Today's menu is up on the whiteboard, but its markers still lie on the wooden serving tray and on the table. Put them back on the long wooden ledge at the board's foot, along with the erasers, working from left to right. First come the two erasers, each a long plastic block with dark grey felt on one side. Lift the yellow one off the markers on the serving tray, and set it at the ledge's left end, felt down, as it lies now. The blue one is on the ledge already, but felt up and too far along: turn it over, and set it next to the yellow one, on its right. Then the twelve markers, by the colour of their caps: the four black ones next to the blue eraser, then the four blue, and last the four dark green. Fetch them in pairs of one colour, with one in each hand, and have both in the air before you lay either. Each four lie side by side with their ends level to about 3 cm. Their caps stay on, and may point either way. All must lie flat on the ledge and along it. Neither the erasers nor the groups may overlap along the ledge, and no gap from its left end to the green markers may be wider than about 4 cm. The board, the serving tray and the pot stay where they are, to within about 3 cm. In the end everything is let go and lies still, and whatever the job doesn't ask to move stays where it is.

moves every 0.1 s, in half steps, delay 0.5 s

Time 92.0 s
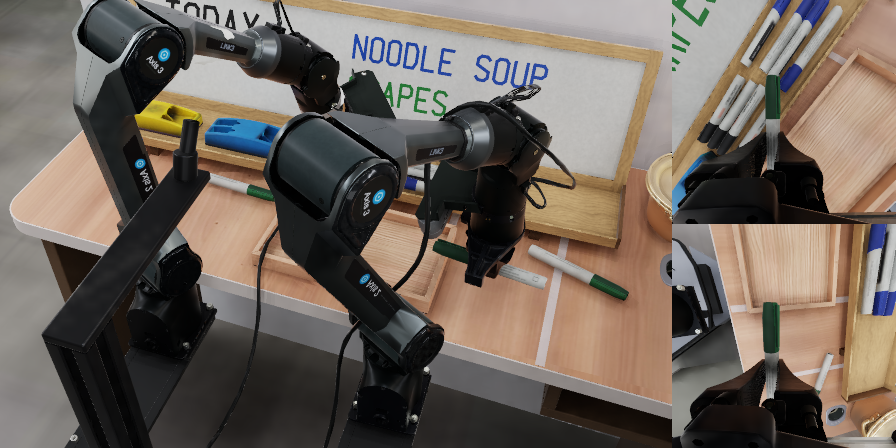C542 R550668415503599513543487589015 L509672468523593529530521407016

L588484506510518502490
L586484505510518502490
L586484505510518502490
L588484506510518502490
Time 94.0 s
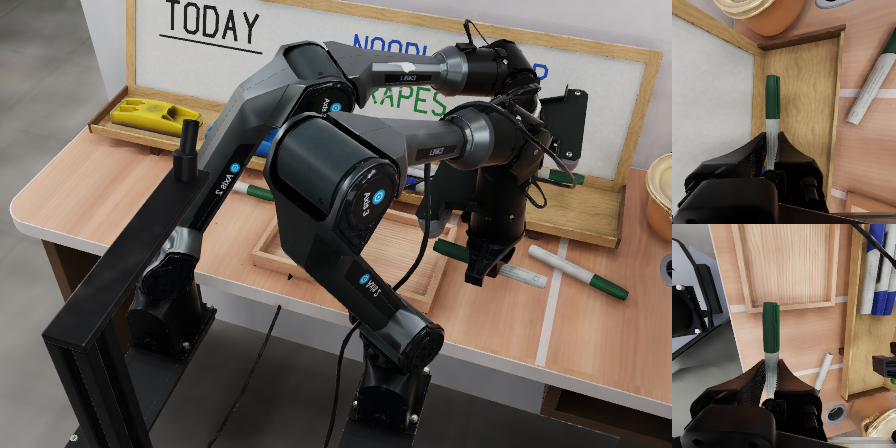C542 R550668415503599514543486589015 L576672467535589529477538411016

L520480503504508499490
L514480504504506499490
L508482503
L505482505
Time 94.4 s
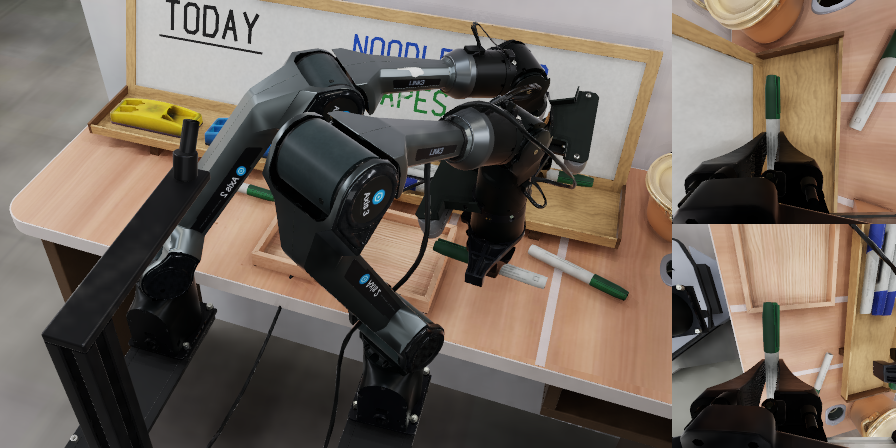C542 R550668415503599514543486589015 L579672467535589529473539412016

L503480505
L503480507
L503480505
L501484504
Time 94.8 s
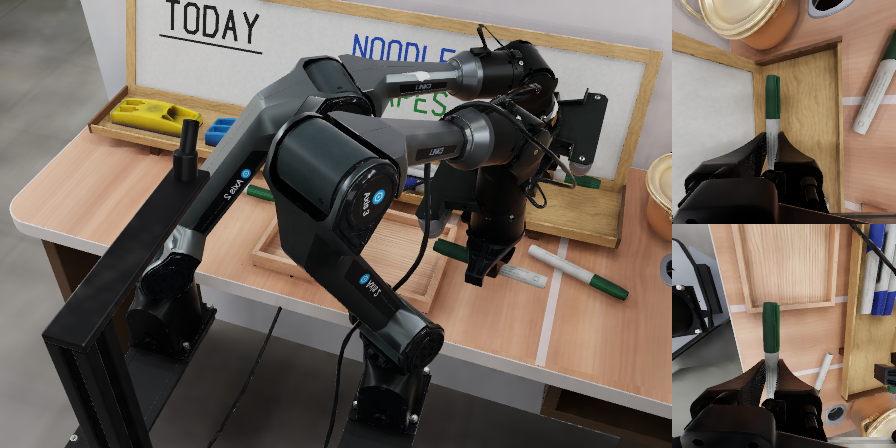C542 R550668415503599514543486589015 L581672467536589528469540414016

L501488504
L499492504
L499492504
L500494502
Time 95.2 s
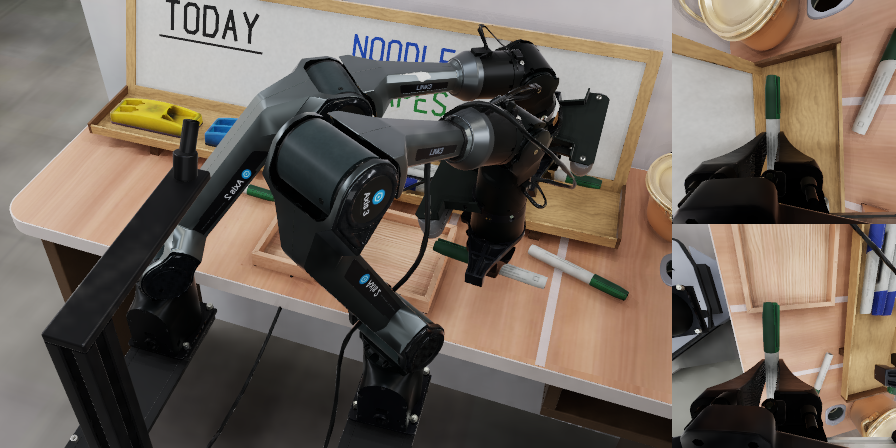C542 R550668415503599514543486589015 L582671467536589529468541414016

L500496502
L500496502
L500496502
L500496502
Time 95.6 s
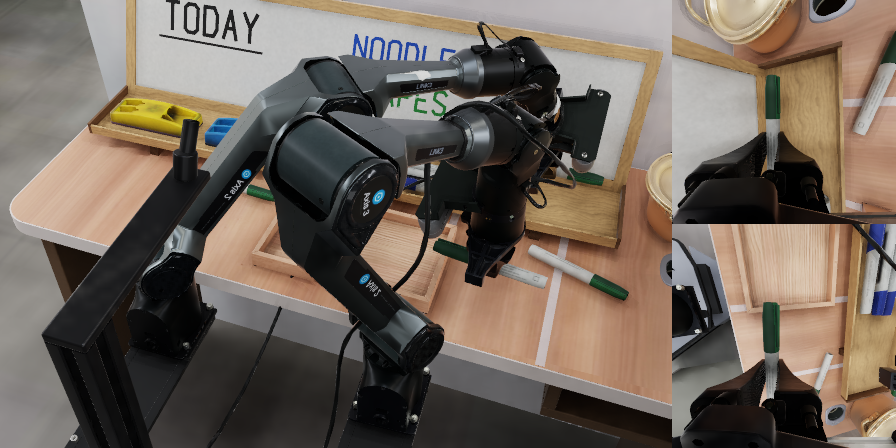C542 R550668415503599514543486589015 L582670467537588529469541414016

hold
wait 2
L501510504
L505518505
L511532508
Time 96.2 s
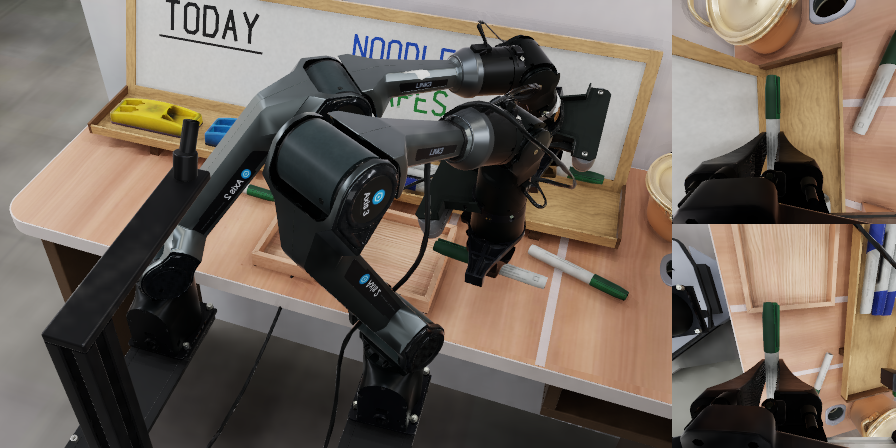C542 R550668415503599514543486589015 L582670467537588529469541414016

L518548513
L520552513
L518548513
L513530510
L509518507
L507510505500500498514
L505510505500500498507
L505510505
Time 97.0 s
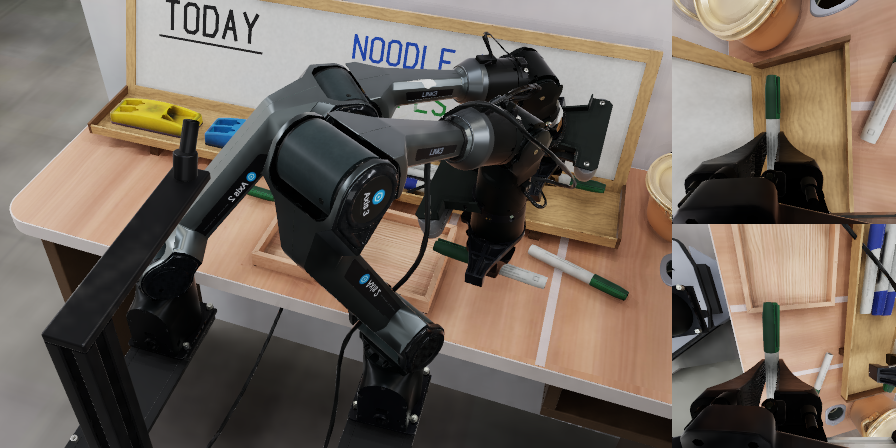C542 R550668415503599514543486589015 L584675467537589529468541414015

L503512505
L498500500
L493490495
L477474490498490498500
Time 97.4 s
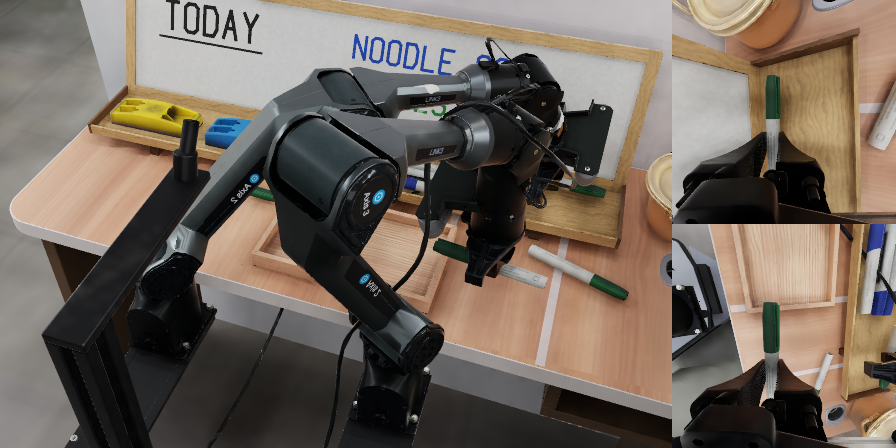C542 R550668415503599514543486589015 L585677468537589529468541414017

L464456486497480495500
L451454488495466491500
L442462493496458487500
L436478494496454487500
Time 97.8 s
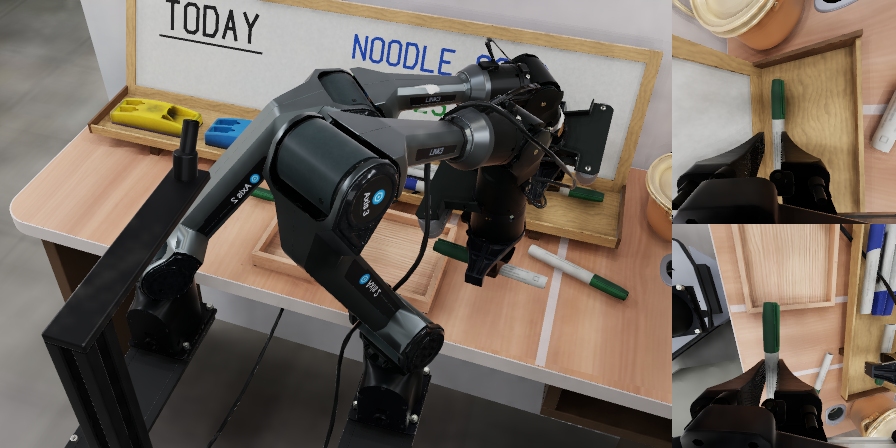C542 R550668415503599514543486589015 L585677469537588529469541414022

L434488494496454487500
L434492494496454487500
L434494496496454487500
L434496496496454487500
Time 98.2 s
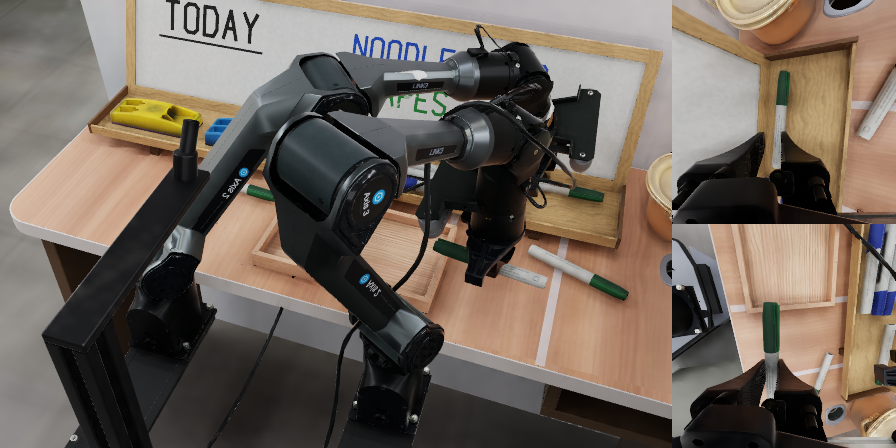C542 R550668415503599514543486589015 L579671468536588532482540410022

L434498498496454487500
L434498498496454487500
L432500497496454487500
R507500509 L431500499496454487500
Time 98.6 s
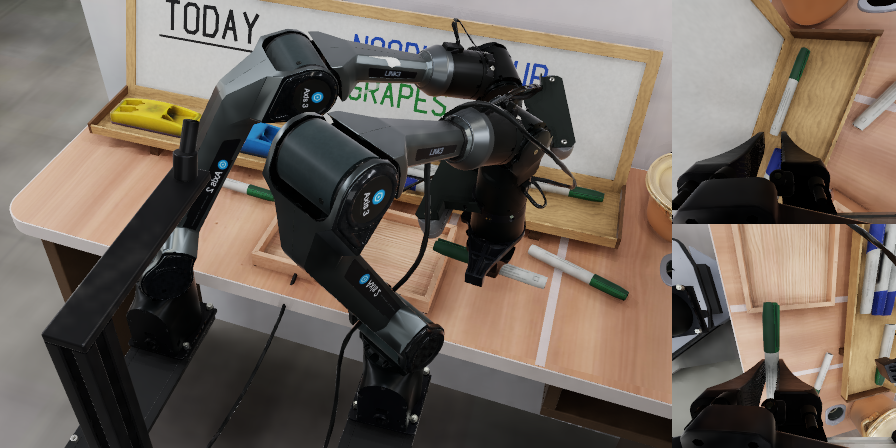C542 R550668415503599514543486589015 L567669469531586540510539408022

R511500518 L429500501498454488500
R524500538500498500490 L429500503498454488500
R536502556500496500490 L427500503496454487500
R544504568 L424502504496452487500
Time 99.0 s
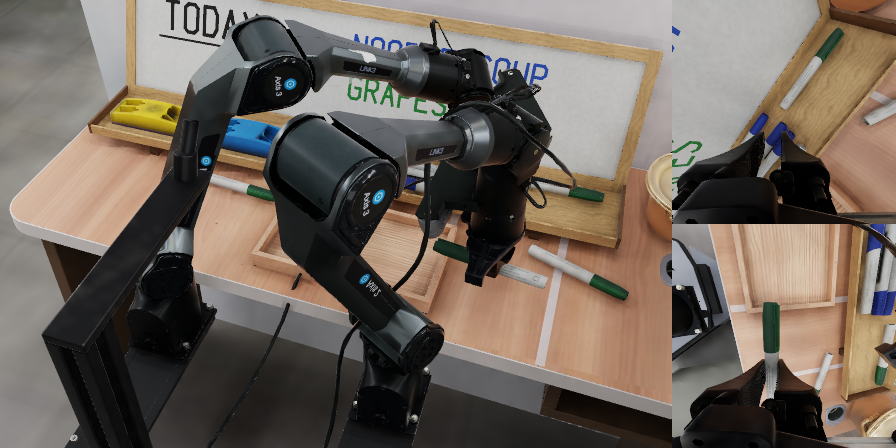C542 R550668415503599514543486589015 L556669470525585546537535414022

R545506572500496500490 L422502504496452489500
R545506572 L420504506495450491500
R545506572500496500490 L418504507495450491500
R545506572500496500490 L416504507495450491500
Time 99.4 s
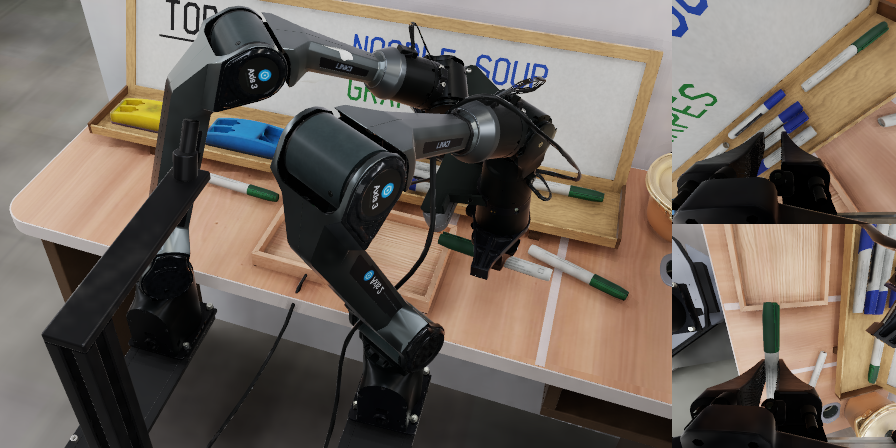C542 R553667418504599514542486590015 L545669470519584550560530426022

R543506572500496500490 L414504507495450493500
R543506572500496500490 L416504505495450493500
R543508572500496500490 L417504503497450493500
R542508569498496500490 L415506503495450493500
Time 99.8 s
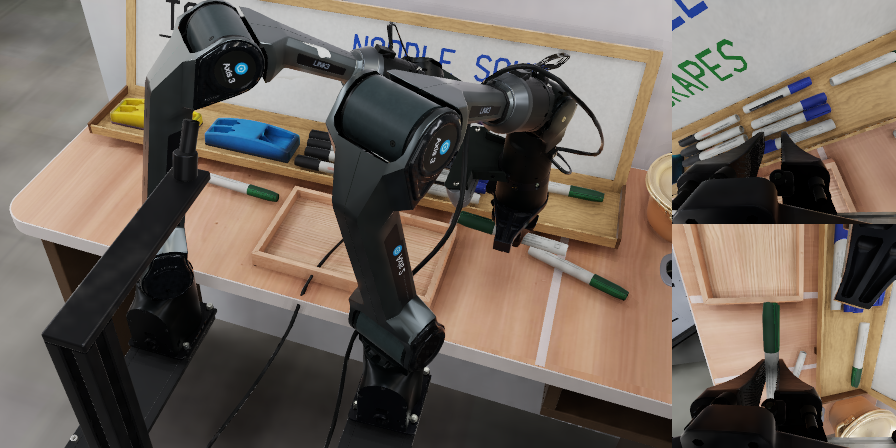C542 R560668430503599514539486591015 L535669470513584552580522444022

R540510569498496500490 L415506503495450493500
R540512567498496500490 L415506503495450493500
R538516565496494501490 L415506499493450491500
R535526560496494501490 L415506497493450491500
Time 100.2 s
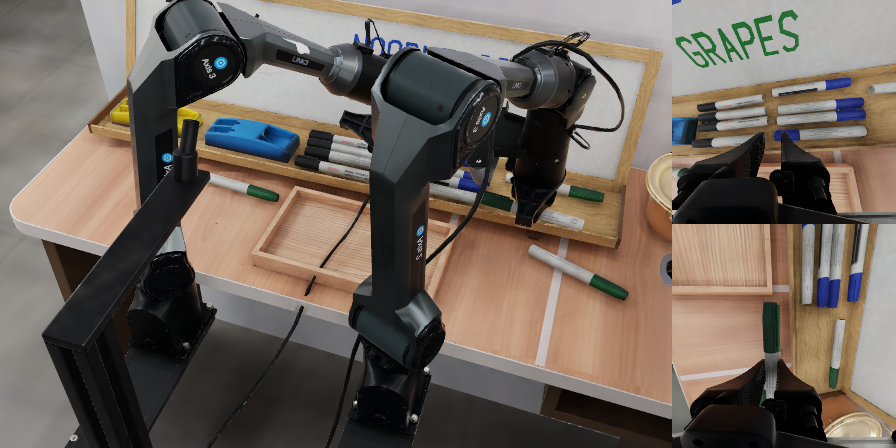C542 R567668440502599514537486592015 L525669472506585552592516464022

R532534556496494501490 L415508497493450493500
R518544537496496501490 L415508497493450493504
R508552524 L414508495491450493500
R502550512 L416508495491450493500
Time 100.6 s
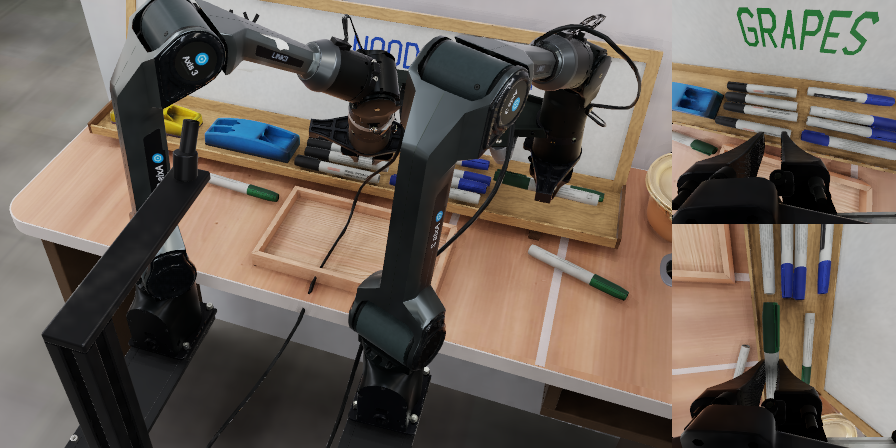C542 R576669453504599516535484592015 L513669473498586551599509489022

R502544511 L416508493491450493500
R499530506 L416510493491450493500
R496522501 L416510491491450493500
R496516499498498500514 L416510491491450493500
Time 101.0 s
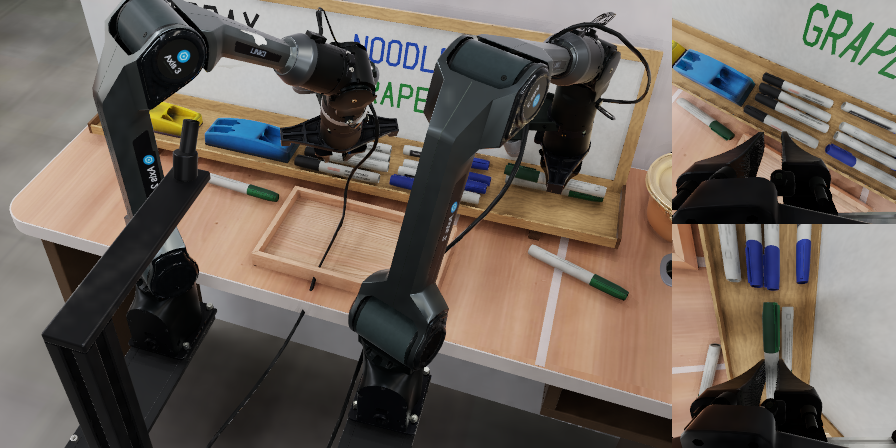C542 R582674462502599514533486593015 L500669474490588547598501520024

R496514499498498500507 L419508489491450491500
R494512499 L423508490491452491500
R494512497 L427510488489452492500
R495498495 L437510486489452492500
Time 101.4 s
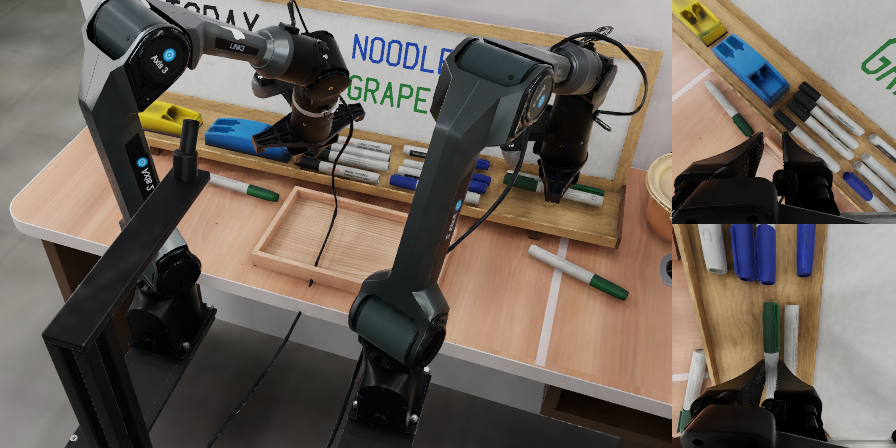C542 R583679464502599514533486593015 L489669475485590541590496542025

R497484493 L444510485489452490500
R497462481494504499500 L454508485489452490500
R498440471492508499500 L462506486489452490500
R502440450490516496500 L476504486493466495500
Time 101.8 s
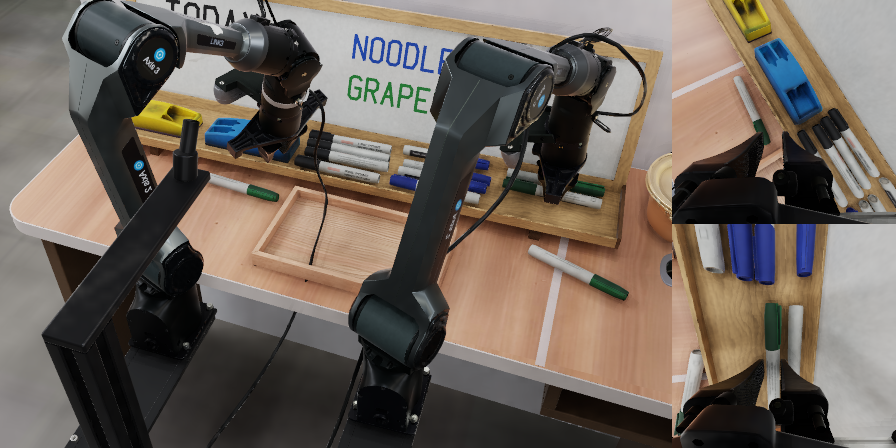C542 R582680464502599514533486593022 L476670476481592533573490568025

R505450432489520494500 L488502488494482499500
R507470418486524496509 L494504489494492501500
R509484406483526495509 L496504489494496501500
R508492410482524497509 L496504489494498501500
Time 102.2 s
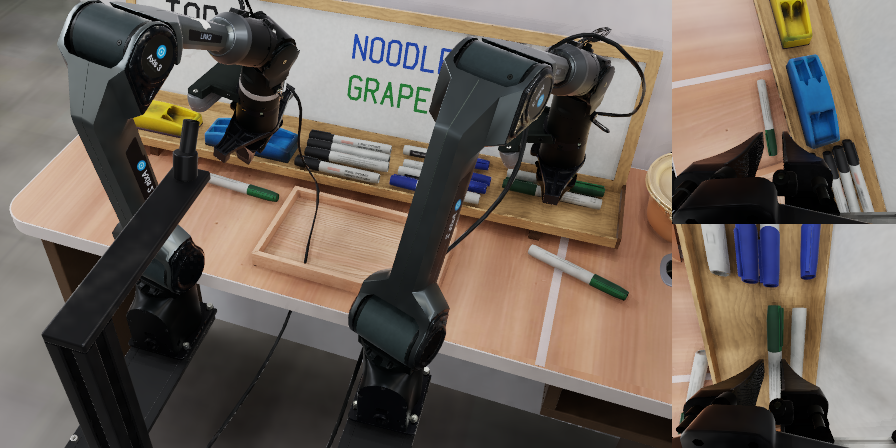C542 R582679463502599513533487594022 L468671476479595525551489585025

R507494420485522496506 L496504489495498503500
R504494434488518496500 L495504491
R504494446490518496500 L497504493
R503494454490516496500 L496504497
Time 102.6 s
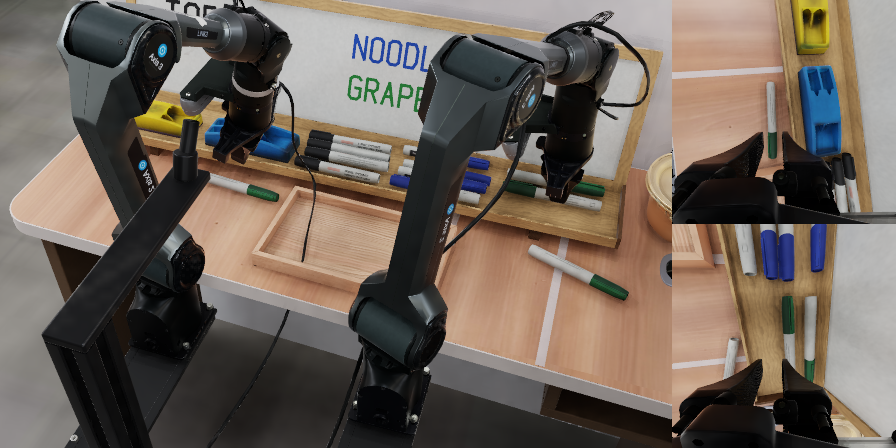C542 R582672454506600507541491591028 L466670476480595522542488590025

R504494460490516498500 L498502498
R502494464492514499500
R500492472494510499500
R500492474492510499500
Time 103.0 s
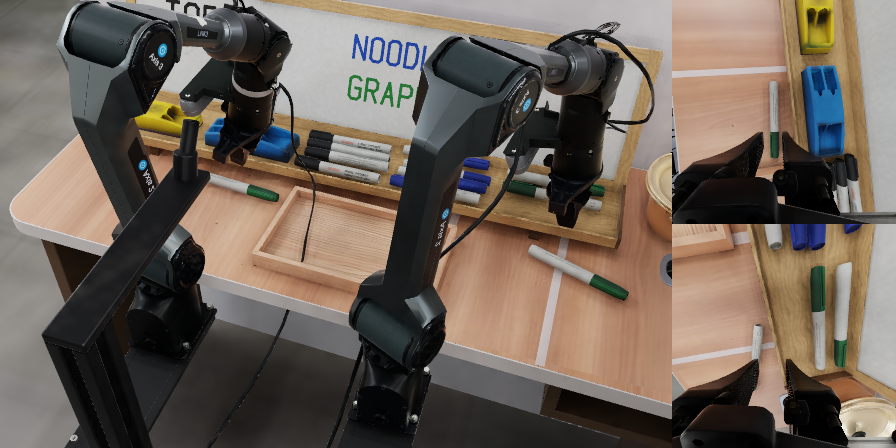C542 R583672443508600499550497587035 L466671475479596520540490591025

R502492472492512499500
R501492470490516496500
R502494472490516496500
R499494478492512499500
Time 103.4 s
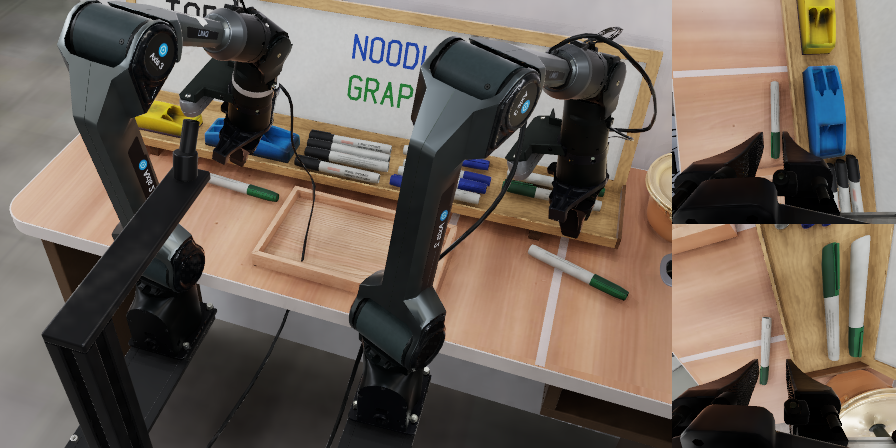C542 R584672438509599494555500583035 L466671475478596520540490591025

R499492484496506499500
R498494488
R500494490
R500492490
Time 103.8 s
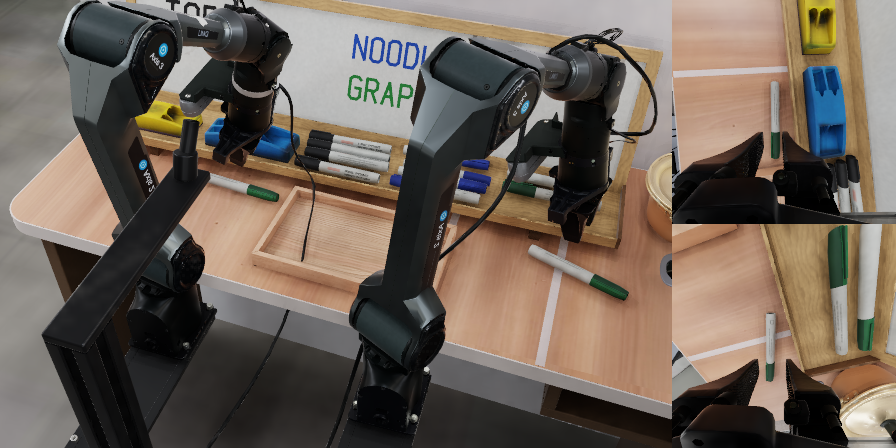C542 R584672436509599491559502581035 L465671475478596520540490591025

R500492490
R501494492
R501496494
R501498496
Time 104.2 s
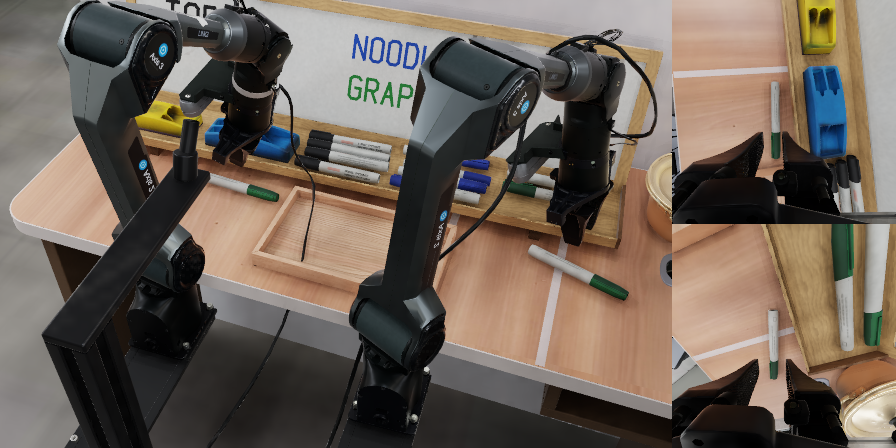C542 R584672434509599489562503579035 L465671474478596520540491591025

hold
hold
hold
hold
R501512496 L496512499
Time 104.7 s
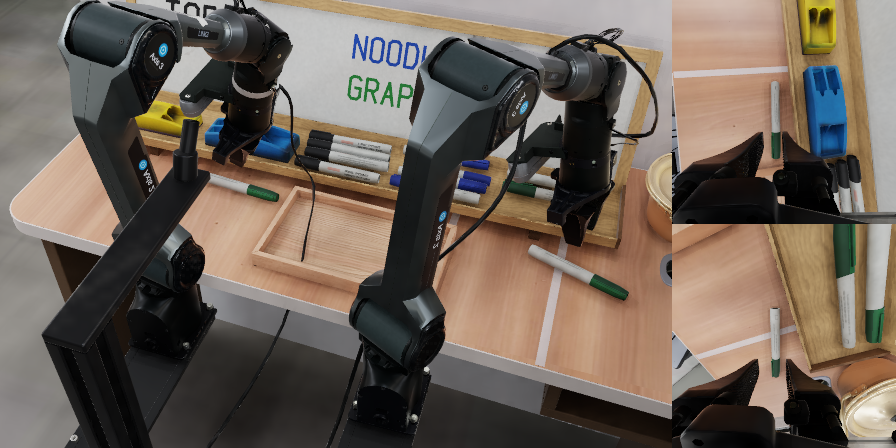C542 R584672433509599488562504578035 L465671474478596520540491591025

R503522494 L494524499
R507548491 L489546504
R514568490 L488564512
R515574494 L487568518
R513572496 L489562520
R512560500 L491548519
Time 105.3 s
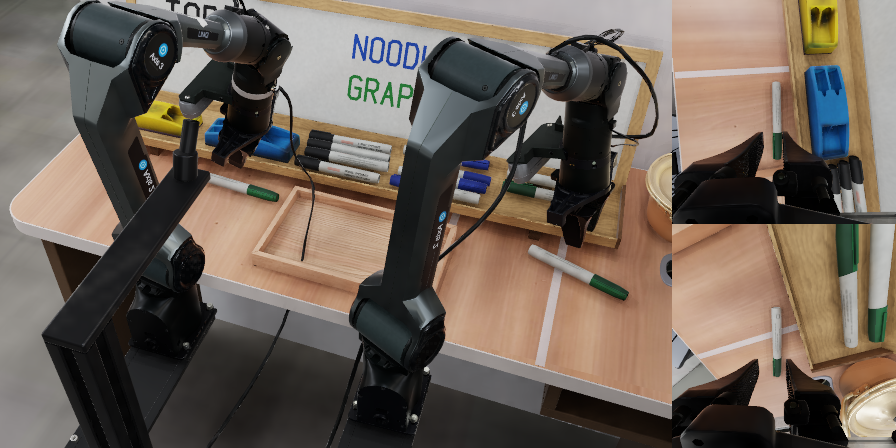C542 R584672432509599487563505578035 L465672473477596519540492591025

R510550502 L493538517
R508534503502500498491 L496524514
R505522505502500498491 L496514510
R503514505 L497506506
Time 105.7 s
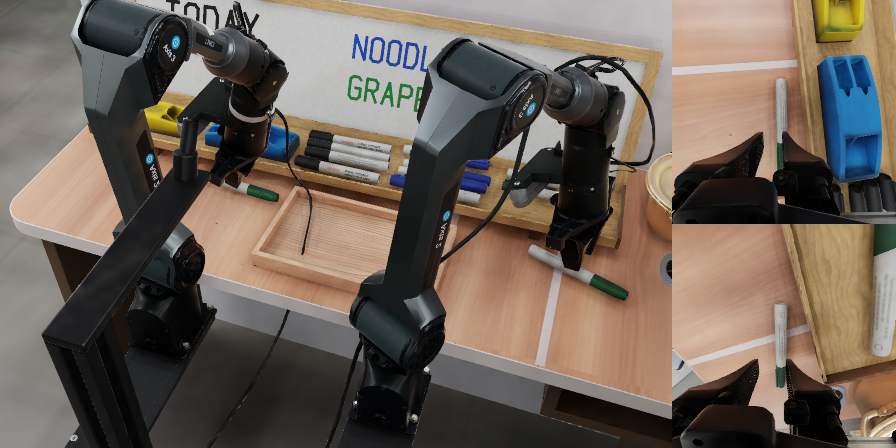C542 R584681430508599487563505577035 L463682474477596518541493591025

R501512504 L497504504
R502512502 L499504504
R502512502 L499504504
R502510502500498502473 L499504504500498498474
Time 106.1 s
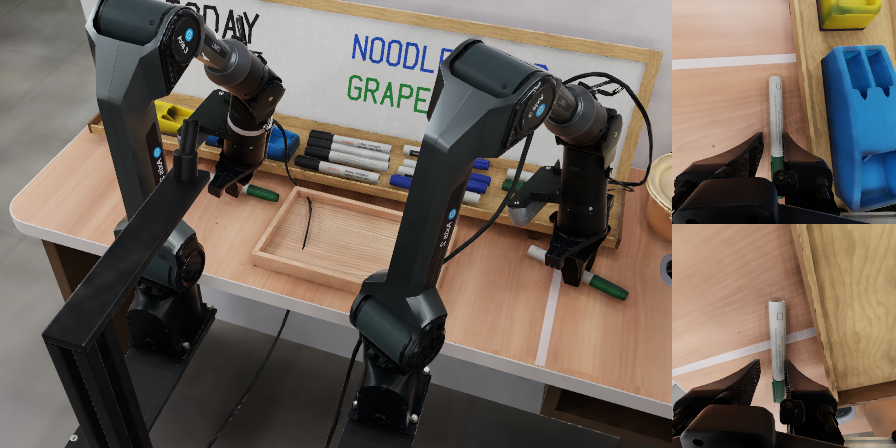C542 R585687429509599487563504577030 L462687476478596519542491591025

R502506502500498502473 L498502502500498498474
R500504500500498500485 L500502500500500500485
R500502500500500500486 L500500500498500500486
R500492500500500500486 L500488500498500500486
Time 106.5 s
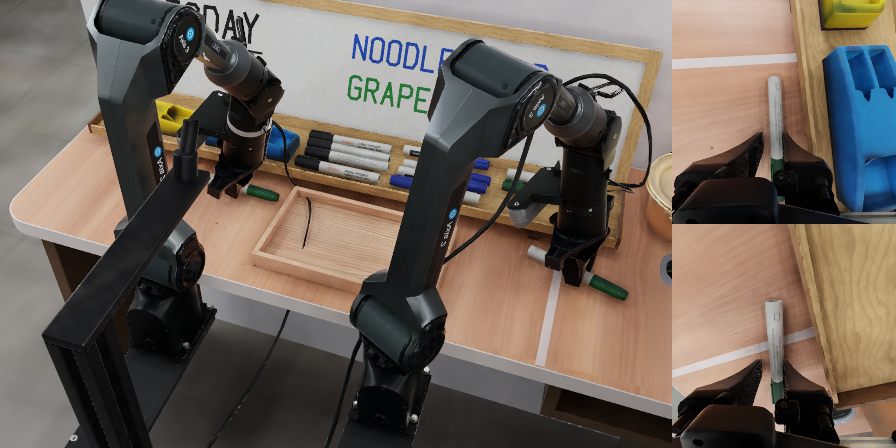C542 R586688429509599487563504577027 L462688476478596519541491591025

R500482500 L500476500
R499458504500496500490 L506450499498508500490
R501434508500492500490 L510426500500516500490
R496420524502486500490 L529418494500526500490
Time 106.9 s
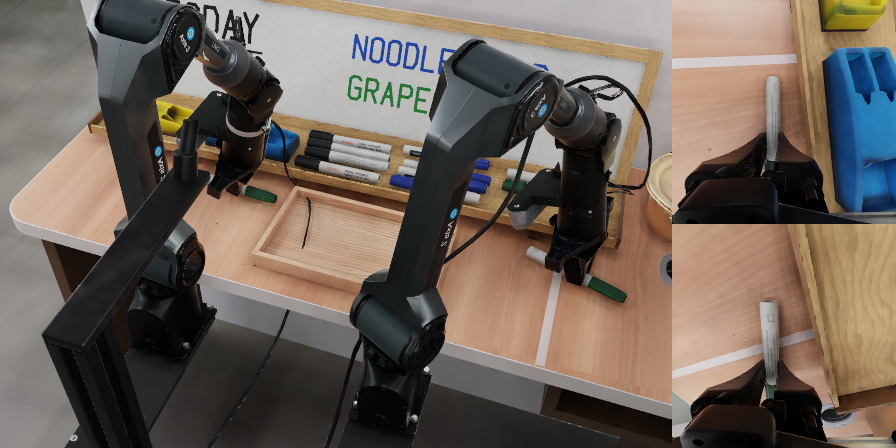C542 R586689429509599488563504577015 L461688476478596520541491591015

R490420541502482498490 L545422487498532502490
R481434558502480500490 L564436480498536502490
R475444569502480500490 L575448475496538501490
R474456575504480501490 L581460474498538502490
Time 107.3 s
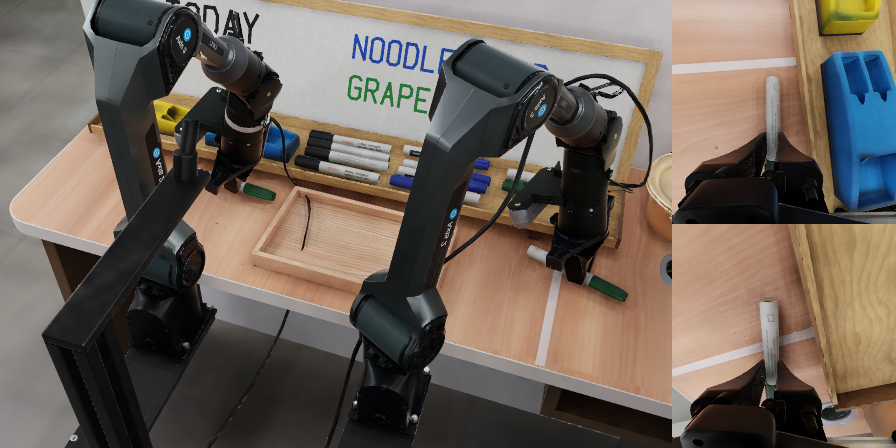C542 R586687429510599487562504578015 L461685476478596519543492590015

R472468577502480500490 L583466473498538502490
R472478573502482502490 L579470472498534500490
R476484563500484502490 L571476475498530500490
R480486551500486502490 L558482479496526499490
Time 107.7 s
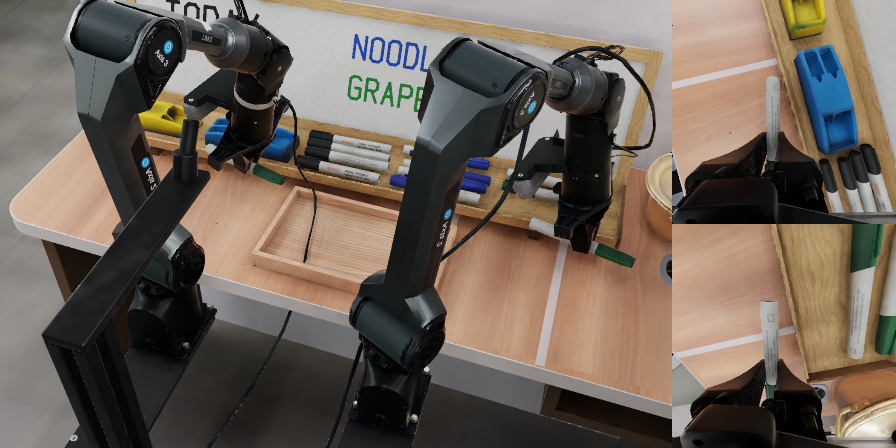C542 R586676435512599488555503583015 L468674474480596521558494582015

R481488542500488502490 L549486483496524501490
R483488534502488502490 L541486486496522501490
R485488530502488502490 L536488488498520502490
R486490524502490502490 L530488489498518500490
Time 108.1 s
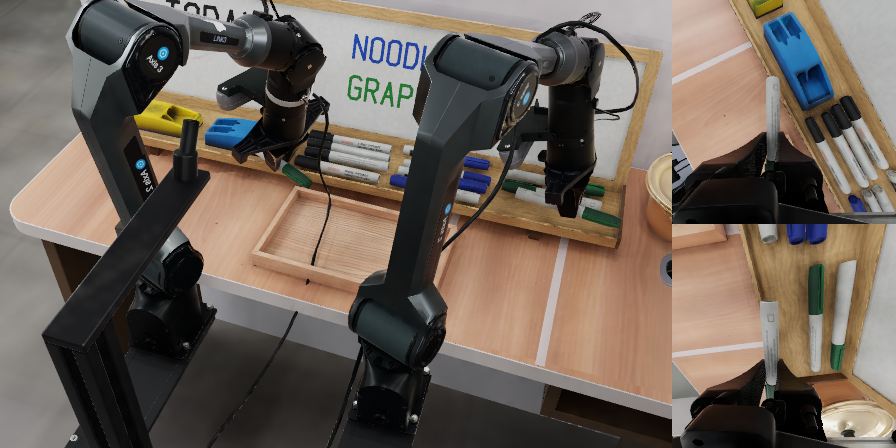C542 R583672446514599490547502588015 L479671470483596523572496570015

R487490518500492502490 L524490492498512500490
R487490518500492502490 L522490491498514500490
R487490518502490502490 L522490491498516500490
R489488520502490500490 L524488492498520500490
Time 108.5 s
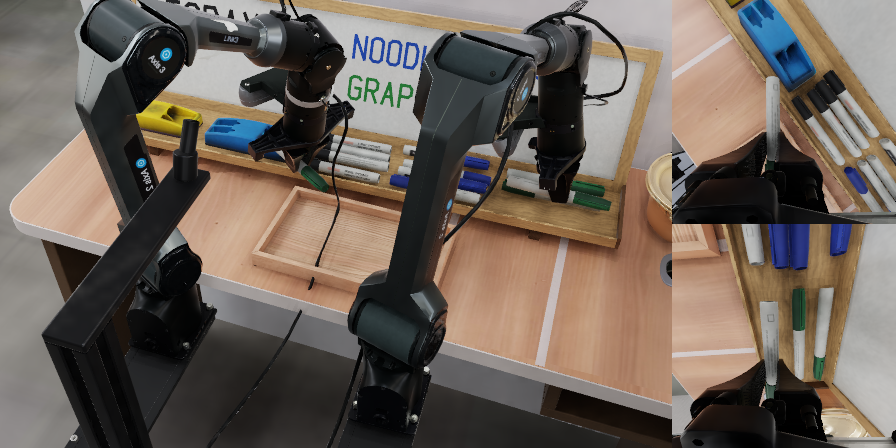C542 R581672454514599491541502591015 L487669468485596523581498558015

R489488520502490500490 L526488492498520500490
R489490517502492500490 L519490493498514500490
R490490511 L515492494498508500490
R493490509 L511492496
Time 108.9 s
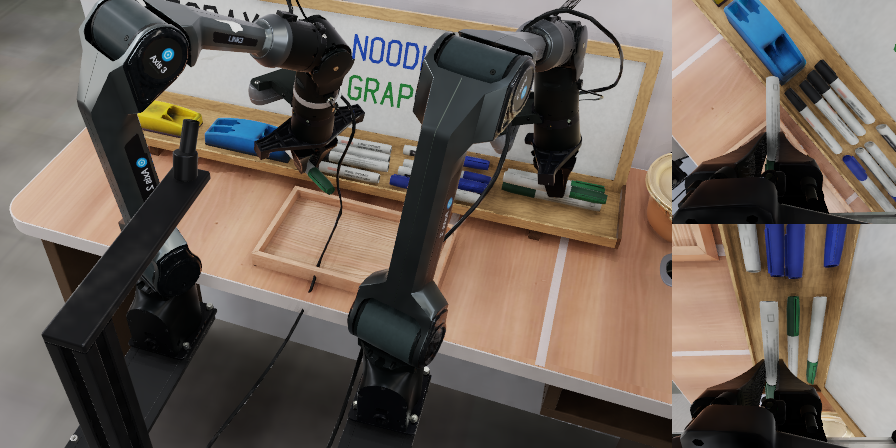C542 R581672456514599492537502593015 L490669467486596524586499552015

R493490507 L509490497
R493490507 L509490497
R493490507 L509490497
R493492505 L507494497
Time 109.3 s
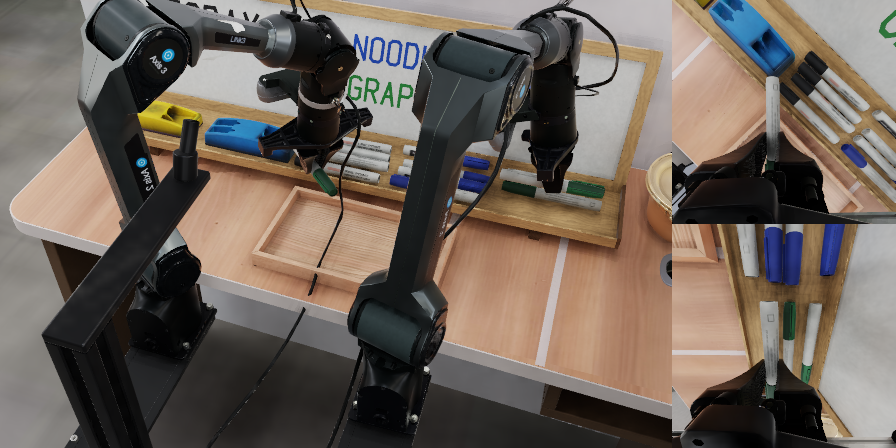C542 R580671458515599493533502594015 L492668466488596524590500544015

R495494503 L504496499
R498496502
R498496500
hold
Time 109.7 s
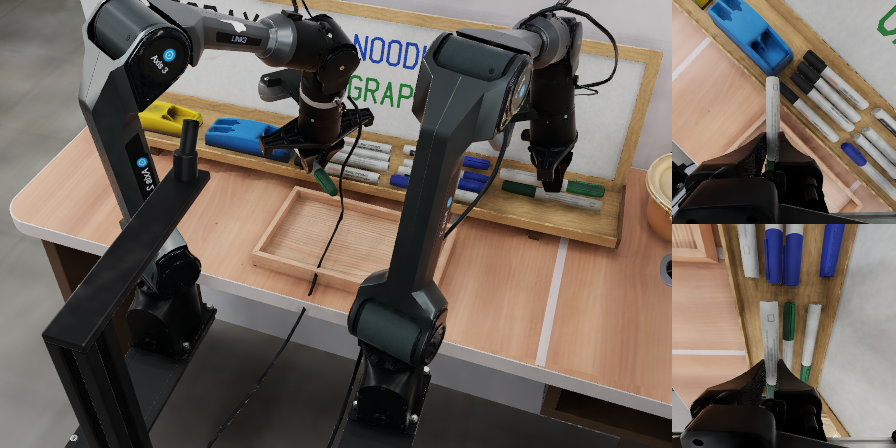C542 R580671459515599493532502595015 L493668466488596524590501544015

hold
R502510498
R502522498498500502490
R507540497 L509500497502506500490
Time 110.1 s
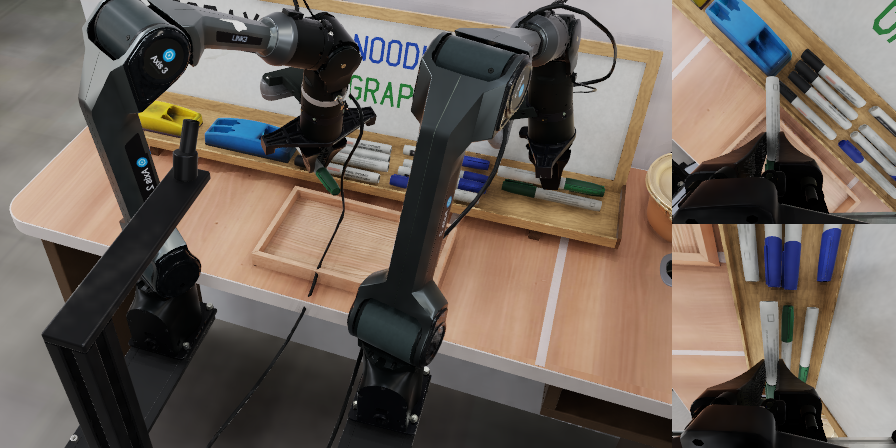C542 R579671459514599493532502595015 L494668466488596523590501543015

R507558495495502503490 L517498497502512500490
R509562495 L535500495502526500490
R511556496 L547500497504538501490
R511538496 L557502497504546503490
R509524497 L563502496504550503490
R507516497500502498514 L565500498504550501490
R507514497500502498507 L565500498506550501490
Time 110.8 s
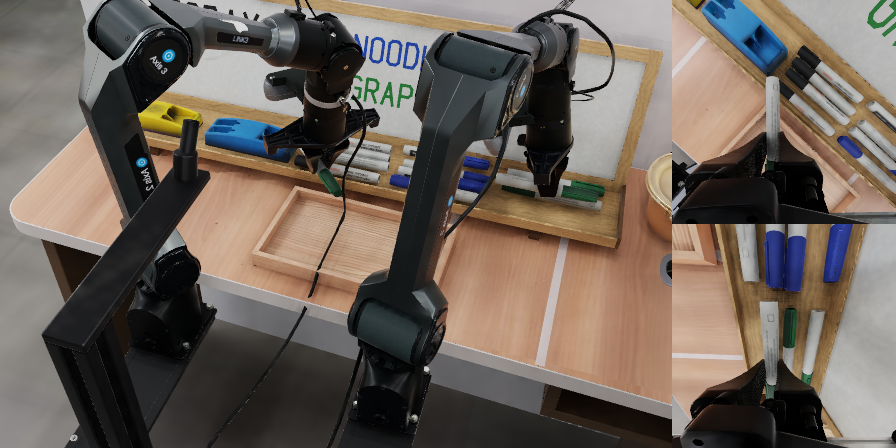C542 R579675459513599491531504595015 L495667465489596524592501539015

R505514497 L565502498506550501490
R505512497 L565502496506550501490
R503498496 L567502498506552501490
R501482496 L567500496504552501490
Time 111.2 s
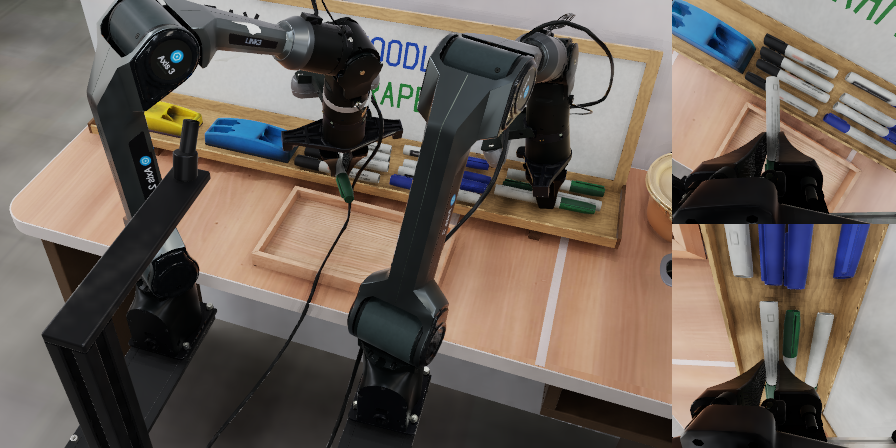C542 R579680459512599491531505595016 L504667463493596526599503516015

R500458486500506500500 L567500496504550501490
R501436478502512500500 L568500494504550501490
R509436453506518503500 L568502492504550501490
R517448434508522503500 L568502492504550499490
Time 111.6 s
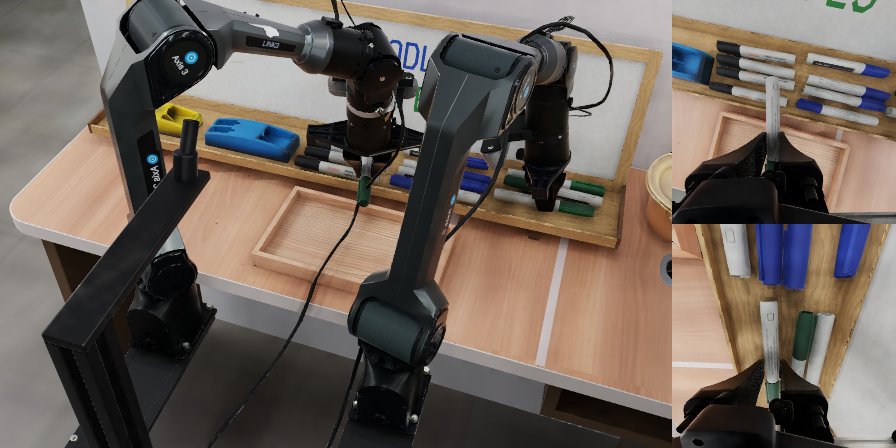C542 R579680459512599492532504595022 L514668462500596528599504488015

R519468420507524505514 L568502492502550498490
R518482414505524507514 L568502491502550498490
R517488416505524507517 L568500491502550498490
R519488420507522505511 L570500491502550498490
